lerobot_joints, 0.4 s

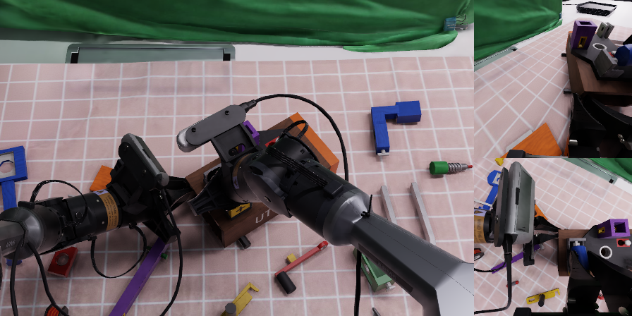R joints 41 115 -92 -5 42 10, 387 39 112, 39 28 -88, 58 -82 -1, 23. L joints -9 115 -50 65 -43 -33, 411 103 42, 51 -70 -51, -81 -59 0, 7. Camera -1 14 861, 49 1 -87, 3 -100 0
{"right_j1.pos": 40.8, "right_j2.pos": 115.3, "right_j3.pos": -92.4, "right_j4.pos": -5.4, "right_j5.pos": 42.2, "right_j6.pos": 10.2, "right_grip.pos": 23, "left_j1.pos": -8.7, "left_j2.pos": 115.0, "left_j3.pos": -50.2, "left_j4.pos": 65.1, "left_j5.pos": -42.9, "left_j6.pos": -32.5, "left_grip.pos": 7}

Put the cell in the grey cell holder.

{"right_j1.pos": 41.4, "right_j2.pos": 113.6, "right_j3.pos": -86.7, "right_j4.pos": -8.7, "right_j5.pos": 33.7, "right_j6.pos": 13.7, "right_grip.pos": 0, "left_j1.pos": -8.7, "left_j2.pos": 115.0, "left_j3.pos": -50.2, "left_j4.pos": 65.1, "left_j5.pos": -42.9, "left_j6.pos": -32.5, "left_grip.pos": 0}
